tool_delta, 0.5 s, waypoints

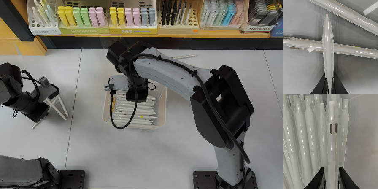R -9 671 285, 1 100 -1, 8 0 100, 17. L -354 712 236, 6 100 8, 84 0 -55, 7. Camera 727, 1 92 40, 100 -1 0

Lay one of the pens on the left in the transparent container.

R441504417499500500499 L529560402495496525493
